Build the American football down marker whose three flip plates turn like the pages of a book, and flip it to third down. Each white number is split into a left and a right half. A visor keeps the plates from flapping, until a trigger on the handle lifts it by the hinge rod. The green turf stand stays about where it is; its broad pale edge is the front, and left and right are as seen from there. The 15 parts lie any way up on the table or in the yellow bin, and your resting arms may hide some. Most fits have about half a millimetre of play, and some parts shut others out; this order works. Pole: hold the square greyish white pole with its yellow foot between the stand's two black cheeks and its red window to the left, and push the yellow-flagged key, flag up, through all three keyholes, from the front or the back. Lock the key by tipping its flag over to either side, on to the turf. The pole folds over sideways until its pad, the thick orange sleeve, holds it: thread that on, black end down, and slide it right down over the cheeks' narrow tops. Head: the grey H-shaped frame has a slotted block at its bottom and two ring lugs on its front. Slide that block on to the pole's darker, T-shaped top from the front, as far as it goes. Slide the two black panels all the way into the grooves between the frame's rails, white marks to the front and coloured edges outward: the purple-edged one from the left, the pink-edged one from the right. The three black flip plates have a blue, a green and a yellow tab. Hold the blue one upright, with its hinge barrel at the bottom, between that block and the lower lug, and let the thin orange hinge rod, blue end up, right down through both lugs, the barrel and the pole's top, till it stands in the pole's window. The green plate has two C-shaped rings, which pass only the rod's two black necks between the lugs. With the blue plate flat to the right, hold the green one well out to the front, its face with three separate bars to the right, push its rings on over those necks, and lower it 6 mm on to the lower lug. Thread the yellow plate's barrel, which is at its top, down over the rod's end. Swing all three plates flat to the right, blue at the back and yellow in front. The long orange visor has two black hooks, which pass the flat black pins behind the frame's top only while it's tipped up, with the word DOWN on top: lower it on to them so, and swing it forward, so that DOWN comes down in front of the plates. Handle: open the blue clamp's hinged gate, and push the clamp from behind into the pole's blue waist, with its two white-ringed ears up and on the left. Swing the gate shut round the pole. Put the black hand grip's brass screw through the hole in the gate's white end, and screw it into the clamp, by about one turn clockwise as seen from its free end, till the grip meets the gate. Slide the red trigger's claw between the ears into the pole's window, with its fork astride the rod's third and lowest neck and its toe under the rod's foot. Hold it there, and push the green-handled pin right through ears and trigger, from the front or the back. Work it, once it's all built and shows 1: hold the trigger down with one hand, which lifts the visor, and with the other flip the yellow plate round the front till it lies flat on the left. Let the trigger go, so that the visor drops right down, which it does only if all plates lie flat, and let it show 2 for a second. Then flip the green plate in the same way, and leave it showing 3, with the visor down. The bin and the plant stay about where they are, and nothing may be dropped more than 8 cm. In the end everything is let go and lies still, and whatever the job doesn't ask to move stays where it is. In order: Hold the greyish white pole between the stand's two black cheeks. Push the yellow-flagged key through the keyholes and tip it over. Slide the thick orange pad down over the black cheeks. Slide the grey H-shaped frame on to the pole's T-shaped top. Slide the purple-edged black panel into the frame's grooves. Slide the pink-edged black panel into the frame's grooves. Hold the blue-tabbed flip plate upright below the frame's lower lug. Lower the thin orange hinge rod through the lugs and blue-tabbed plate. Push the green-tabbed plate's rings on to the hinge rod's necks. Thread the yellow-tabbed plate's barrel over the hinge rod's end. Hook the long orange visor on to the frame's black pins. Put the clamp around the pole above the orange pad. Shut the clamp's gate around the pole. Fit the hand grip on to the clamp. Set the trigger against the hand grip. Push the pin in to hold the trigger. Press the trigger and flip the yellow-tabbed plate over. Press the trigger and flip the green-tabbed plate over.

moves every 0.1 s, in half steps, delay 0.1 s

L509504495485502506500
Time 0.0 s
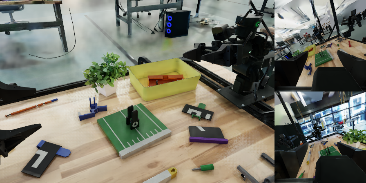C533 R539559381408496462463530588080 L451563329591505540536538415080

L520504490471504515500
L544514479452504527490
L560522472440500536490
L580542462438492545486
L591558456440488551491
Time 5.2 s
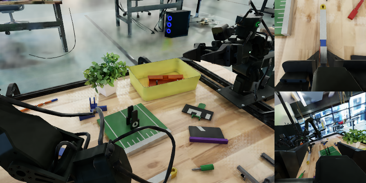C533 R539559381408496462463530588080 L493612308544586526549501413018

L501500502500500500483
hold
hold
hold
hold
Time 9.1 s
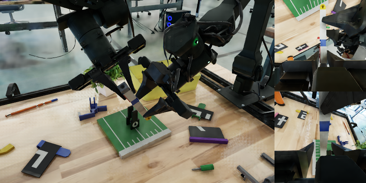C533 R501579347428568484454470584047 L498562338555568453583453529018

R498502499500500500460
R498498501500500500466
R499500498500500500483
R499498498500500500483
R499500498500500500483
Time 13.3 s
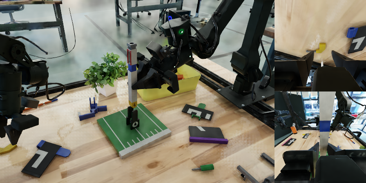C533 R496573364418526448447501585018 L411609346482594471586500448047

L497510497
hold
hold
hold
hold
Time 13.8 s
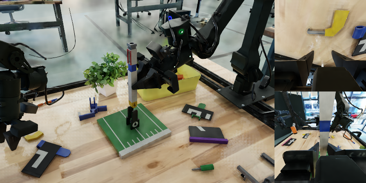C533 R496573364418526448447501585018 L411610346483594471586500449047

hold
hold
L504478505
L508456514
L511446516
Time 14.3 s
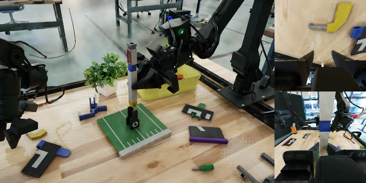C533 R496573364418526448447501585018 L412606347482594471586500448047

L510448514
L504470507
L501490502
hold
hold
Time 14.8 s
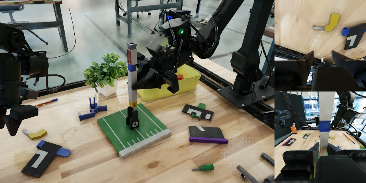C533 R496573364418526448447501585018 L413599349482594471586500448047

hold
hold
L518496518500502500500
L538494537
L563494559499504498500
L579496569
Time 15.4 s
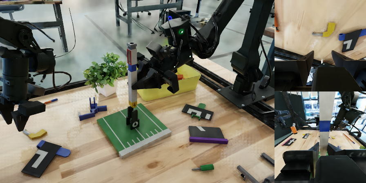C533 R496573364418526448447501585018 L420599356482594471585500447047

L569498557499502498500
L554500541
L527502519
L508500506
hold
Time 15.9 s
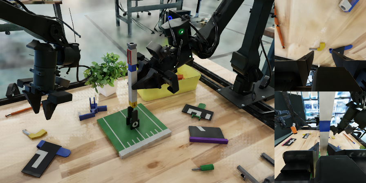C533 R496573364418526448447501585018 L431599365482594471584499446047

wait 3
L496524493500502500500
L493546483
L492556481501502498500
L491554482
L495532491
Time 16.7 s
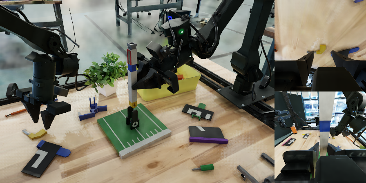C533 R496573364418526448447501585018 L429609361483594472584499445047

L499508498
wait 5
L499504498
L499508498502502501500
L497510497
L499508498
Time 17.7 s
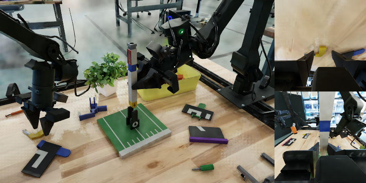C533 R496573364418526448447501585018 L429611360482594473583500444047

L498508499
L499508498
L499508498
L500506500
L500506500
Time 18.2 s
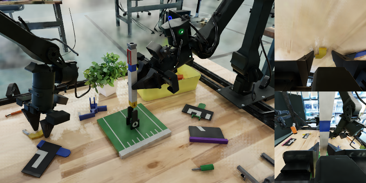C533 R496573364418526448447501585018 L428613360482595473583500445047

L500500500
L500500500
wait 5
L500498500
L500498500500500500460
L500500500500500500460
L500500500500500500465
L500500500500500500481
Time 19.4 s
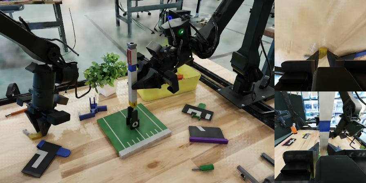C533 R496573364418526448447501585018 L428612360482594473583500444020

L500500500500500500481
L500500500500500500481
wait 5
L500480500
L500460500
L508448498503504497490
L515448494505508494490
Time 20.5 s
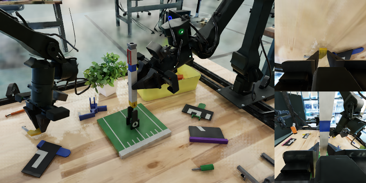C533 R496573364418526448447501585018 L429606360482595473583500444020

L540450480511520486490
L563452473517530480490
L575456463522536475490
L575458463523534472490
L577466463523532470490
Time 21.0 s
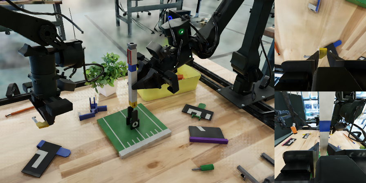C533 R496573364418526448447501585018 L443595353494599491567497426020

L582472466524530468490
L585484469525526464490
L588490472526522461490
L592498479526514459490
L593502483523506458490
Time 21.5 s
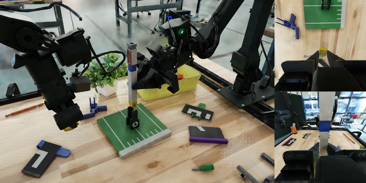C533 R496573364418526448447501585018 L462591346522597509549497413020

L593502483519502453490
L591500482518502449490
L590494480520502446490
L591488477520500446490
L591490490520498448490
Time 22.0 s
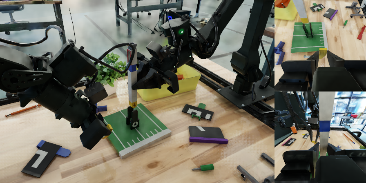C533 R496573364418526448447501585018 L488591341564573525544492411020

L590496503523496451490
L583512519527490459490
L577526527531486464490
L553534532528484473490
L536536529523486479490
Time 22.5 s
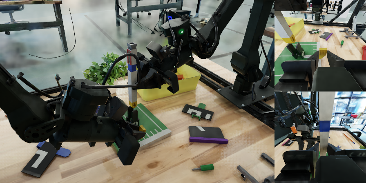C533 R496573364418526448447501585018 L506595345580542542548496413020

L517522516511492488490
L506506505503496497490
L501496502
hold
hold
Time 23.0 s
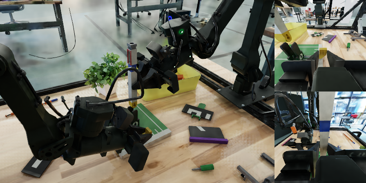C533 R496573364418526448447501585018 L509600347580534550553500415020

hold
R499500498
R497500497
R498502499
R500508500
R500512500
R498512501
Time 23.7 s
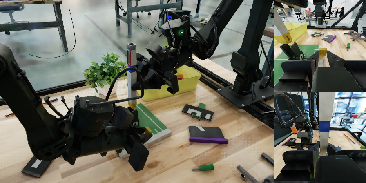C533 R496574364419526448446501584018 L509599348580534550553500415020

R500512500
R500510500
R502510499
R500512500
R500512500
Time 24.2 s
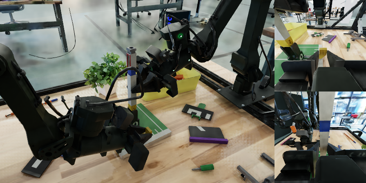C533 R495576364418526448447501585018 L509599348580534550553500415020

R500506500
hold
hold
hold
R500520500
R500534500
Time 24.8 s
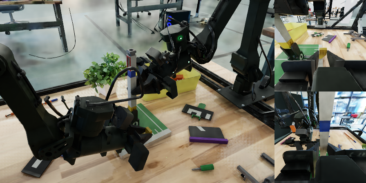C533 R495578364418526448447501585018 L509599348580534550553500415020

R502544499
R501542498
R500542500
R500542500
R500526500
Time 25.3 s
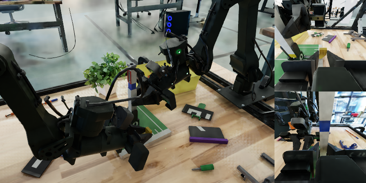C533 R495588364418526449447501585018 L509599348580534550553500415020

R500510500
hold
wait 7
R500498500 L500502500499502498490
R498496501500502500490 L500502500497502497490
hold
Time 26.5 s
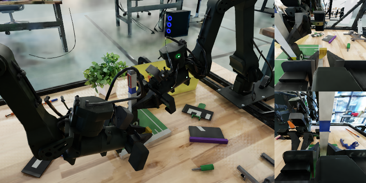C533 R495590364418526449447501585018 L509599348581533549552499415020

hold
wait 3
L497500503
L495500506
L494500508
L496500507
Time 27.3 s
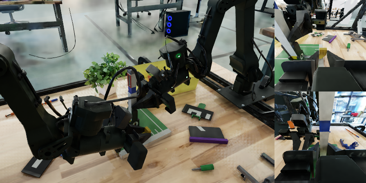C533 R495590364418526449447500585018 L508600348581533549553498415020

L495498506
L496498507
L494498508
L496500507
L496500507
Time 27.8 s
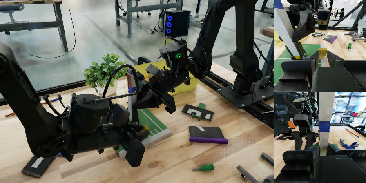C533 R495590364418526449447500585018 L507599350581533548552497414020

L495500510
L493500512
L494502508
L494502508
L493500510
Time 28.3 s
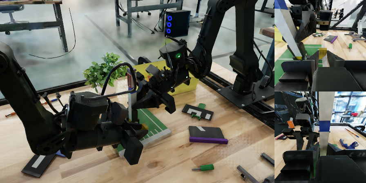C533 R495590364418526449447500585018 L507599351582533547551497414020

L493500512
L493500512
L500500500500500500490
L500500500
hold
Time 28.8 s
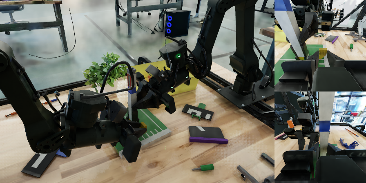C533 R495590364418527449448501585018 L506599352581533548551497414020

hold
hold
R500502500 L497502503
L496500507
R500502500 L495500510
L496500507
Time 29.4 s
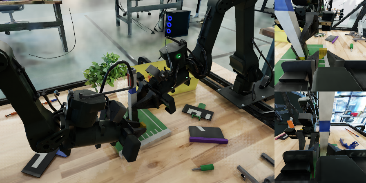C533 R496590364418527449448500585018 L505599353582533547551497414020

L496498507
L496500507
L495500510501498502490
L497500505
L495500506
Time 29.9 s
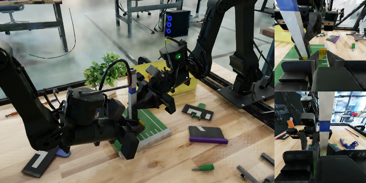C533 R495590364418526449448500585018 L504599355581534547551497414020

L495498510
L495498512
L494500508
L500500500500500500490
R500500500 L500500500
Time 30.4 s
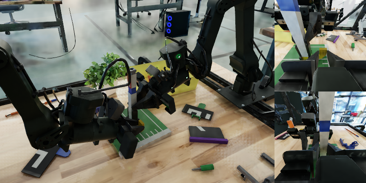C533 R495590364418526449448500585018 L504599355582534546550497413020

hold
hold
hold
L497500505
L495500510
R502502499 L493500512
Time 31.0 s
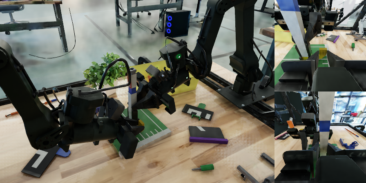C533 R495590364418526449448501585018 L504599355582534546550497413020

R500500500 L500500500
L500500500
L497502505
hold
L499498502
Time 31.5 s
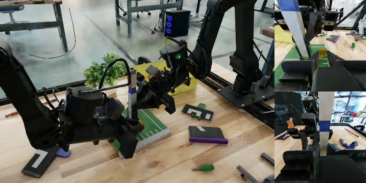C533 R495590364418526450448501585018 L504599355582534546550497413020

L497500503
L496500507
L495500510
L495500510
L493498512
L492498515502494499490
L500500500500500500490
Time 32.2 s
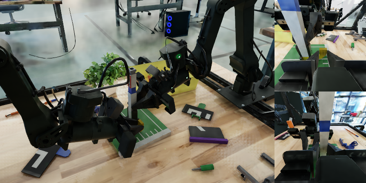C533 R495590365417526450448501586018 L504599355583534545548497413020

L500500500
L497500505
L497500505
L497500505
L497500505
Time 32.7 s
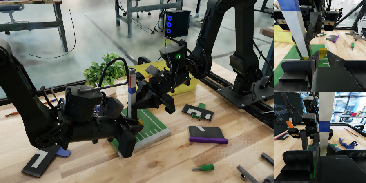C533 R495590365417526450448501586018 L504599355583534545548497413020

L496500507502496499490
L493500512
L493500512500494500490
L492498515502494501490
L491498517502494499490
L489500520502494499490
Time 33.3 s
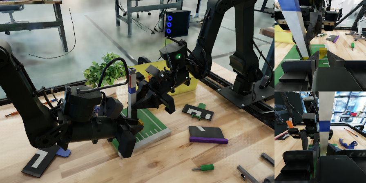C533 R495590365417526450449500586018 L503599355583533545548497412020

L500500500500500500490
L500500500
R503502497 L498498507
R503502497 L498498507
L498498507
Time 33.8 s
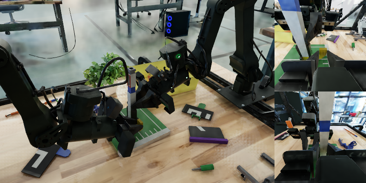C533 R495590365417526451449500586018 L503599356583534545548497413020

L498498507
L495498510
L493498512501496498490
R504502499 L492500515502494499490
L494498514
L492498517502494499490
